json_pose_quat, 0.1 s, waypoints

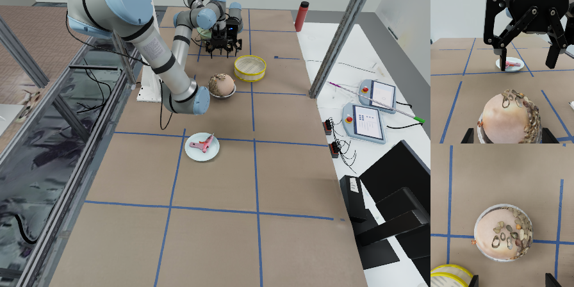R 380 -14 255, 4 3 -100, -100 -5 -4, 87. L 428 78 215, -10 -85 -51, -99 12 0, 87. Camera 422 -1139 995, -3 58 -82, 100 6 0
{"right": {"position": [0.380, -0.014, 0.255], "rotation": [0.025, -0.725, 0.688, -0.003], "gripper": 0.087}, "left": {"position": [0.428, 0.078, 0.215], "rotation": [0.370, 0.578, -0.649, 0.329], "gripper": 0.087}}

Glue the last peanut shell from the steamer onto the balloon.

{"right": {"position": [0.380, -0.013, 0.254], "rotation": [0.022, -0.725, 0.689, -0.002], "gripper": 0.088}, "left": {"position": [0.426, 0.076, 0.215], "rotation": [0.366, 0.581, -0.649, 0.329], "gripper": 0.088}}
